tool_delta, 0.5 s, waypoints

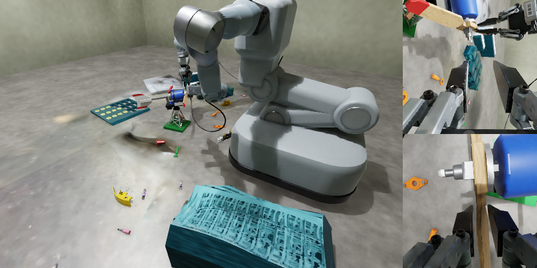R -89 503 1343, 11 97 -21, -99 13 10, 16. L -25 420 1101, -25 36 90, -1 -93 37, 26. Camera 770, 0 54 84, 100 -1 0

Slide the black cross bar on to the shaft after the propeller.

R543364468457534542534 L500500500500500500501
